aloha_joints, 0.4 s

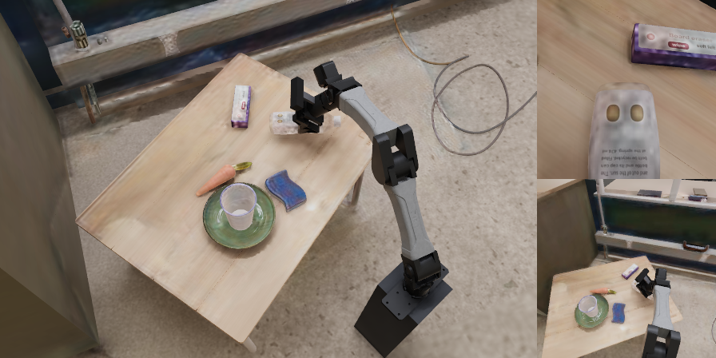R joints -17 139 125 -48 -34 -58, 555 -107 57, 53 42 -73, 72 -69 13, 50. Camera -65 576 1311, 37 -33 -87, -66 -75 0
[-0.305, 2.434, 2.184, -0.839, -0.597, -1.011, 0.68]

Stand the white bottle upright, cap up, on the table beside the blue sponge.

[-0.152, 2.441, 2.437, -1.208, -0.138, -1.410, 0.41]
